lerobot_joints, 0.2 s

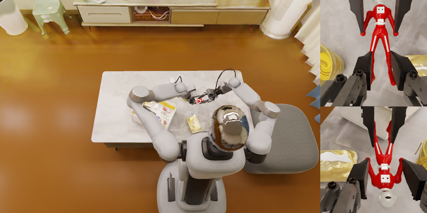R joints -2 56 -48 52 37 14 -74, 515 -57 157, -18 80 -57, 97 22 0, 43. L joints -28 -60 88 -88 -70 26 18, 504 -19 159, 12 -50 -86, -97 -23 0, 26. Camera -263 254 1584, 45 0 -89, 0 -100 0
{"right_j1.pos": -1.7, "right_j2.pos": 56.3, "right_j3.pos": -48.4, "right_j4.pos": 52.3, "right_j5.pos": 37.1, "right_j6.pos": 14.0, "right_j7.pos": -73.6, "right_grip.pos": 44, "left_j1.pos": -27.5, "left_j2.pos": -60.3, "left_j3.pos": 87.7, "left_j4.pos": -88.4, "left_j5.pos": -69.9, "left_j6.pos": 26.1, "left_j7.pos": 18.4, "left_grip.pos": 27}

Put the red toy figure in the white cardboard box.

{"right_j1.pos": -1.5, "right_j2.pos": 56.4, "right_j3.pos": -48.5, "right_j4.pos": 52.0, "right_j5.pos": 37.2, "right_j6.pos": 14.3, "right_j7.pos": -74.1, "right_grip.pos": 69, "left_j1.pos": -27.5, "left_j2.pos": -60.2, "left_j3.pos": 87.8, "left_j4.pos": -88.4, "left_j5.pos": -69.9, "left_j6.pos": 25.9, "left_j7.pos": 18.5, "left_grip.pos": 0}
